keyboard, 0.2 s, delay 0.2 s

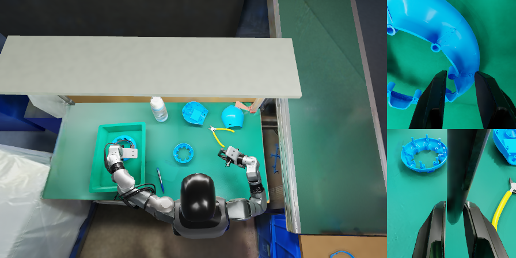R 131 1029 235, -78 49 38, 44 1 90, 14. L -394 1084 229, -17 99 3, 5 3 -100, 27. Camera 1143, -1 94 34, 100 1 0

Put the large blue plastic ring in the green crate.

R> x14 L> f7 x27
